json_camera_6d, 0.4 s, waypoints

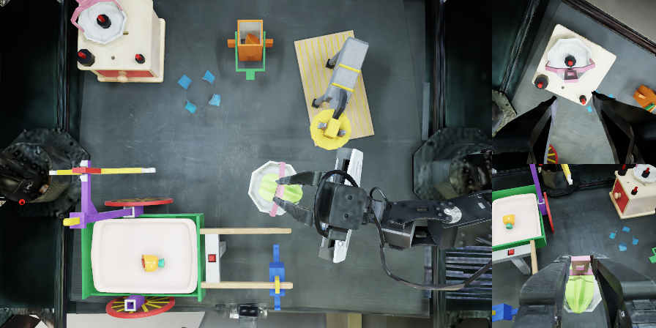R 54 41 549, -85 -14 51, 19 -98 3, 18. L -286 -291 575, -6 -9 99, 87 -49 0, 36. Camera 852, -1 -3 -100
{"right": {"position": [0.054, 0.041, 0.549], "rotation": [-0.497, -0.124, -0.859, 0.187, -0.982, 0.034], "gripper": 0.018}, "left": {"position": [-0.286, -0.291, 0.575], "rotation": [-0.486, -0.868, -0.107, 0.872, -0.489, 0.004], "gripper": 0.036}}

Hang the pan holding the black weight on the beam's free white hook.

{"right": {"position": [0.053, 0.041, 0.549], "rotation": [-0.500, -0.124, -0.857, 0.195, -0.981, 0.028], "gripper": 0.005}, "left": {"position": [-0.290, -0.293, 0.626], "rotation": [-0.484, -0.870, -0.097, 0.873, -0.487, 0.006], "gripper": 0.036}}
